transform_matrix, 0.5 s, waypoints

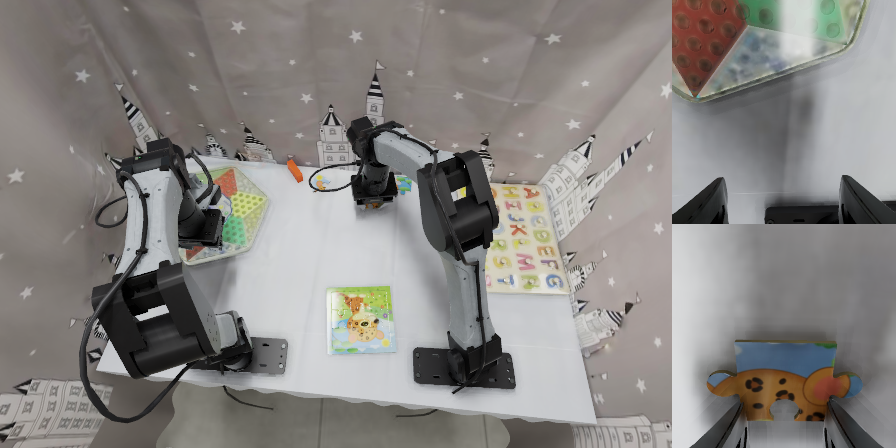R 375 -37 13, 0 0 -100, 16 -99 0, 38. L 189 306 131, -2 0 -100, 0 -100 0, 55. Camera -120 20 827, 47 3 -88, 6 -100 0
right matrix: 0.987 0.162 -0.001 0.375 0.162 -0.987 0.001 -0.037 0.000 -0.001 -1.000 0.013; gripper: 0.038
left matrix: 1.000 0.002 -0.017 0.189 0.002 -1.000 -0.003 0.306 -0.017 0.003 -1.000 0.131; gripper: 0.055

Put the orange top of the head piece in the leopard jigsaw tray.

right matrix: 0.828 0.561 -0.006 0.339 0.561 -0.828 -0.006 -0.035 -0.008 0.001 -1.000 0.059; gripper: 0.035
left matrix: 1.000 0.002 -0.017 0.189 0.002 -1.000 -0.004 0.306 -0.017 0.004 -1.000 0.131
